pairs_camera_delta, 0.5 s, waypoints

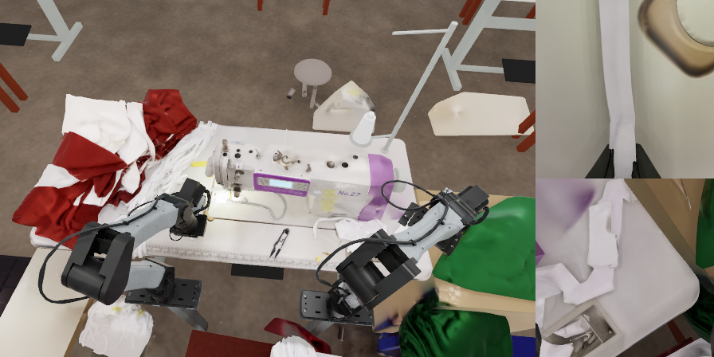R 436 148 882, 18 30 94, 77 55 -32, 97. L -235 168 1012, 1 39 92, 99 10 -5, 11. Camera 964, 2 -54 -84

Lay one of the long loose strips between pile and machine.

R: position x=+0 y=+0 z=+0 grip=+1 | L: position x=-2 y=-9 z=+2 rotation rx=+3.8 ry=-1.1 rz=-1.1 grip=+11
